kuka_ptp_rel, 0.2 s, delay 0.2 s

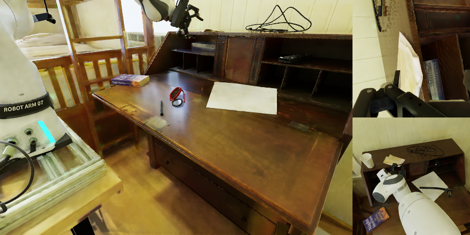R joints -34 22 38 -109 -113 148 27, 770 -28 260, 80 -38 -46, -42 20 -89, 88. Camera -37 -623 299, 63 61 -49, 68 -73 -3

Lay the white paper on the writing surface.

PTP_REL {A1 0.08, A2 1.28, A3 -0.07, A4 1.56, A5 0.04, A6 0.12, A7 -0.91}
GRIP(83.5)
